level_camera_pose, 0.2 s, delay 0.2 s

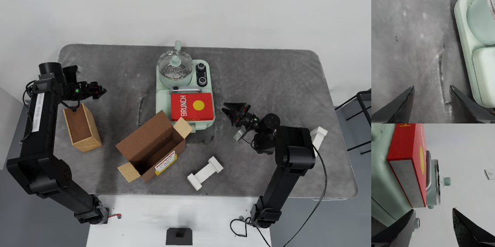R 196 807 415, -85 2 53, 2 -100 7, 40. L -301 744 440, 43 76 49, 90 -42 -14, 36. Camera 941, 4 92 39, 100 -4 0
R549702354415502553502400507040 L425686360543576549590458486036

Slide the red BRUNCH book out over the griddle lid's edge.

R553709352412500548500400500040 L457692364556579525578440515036
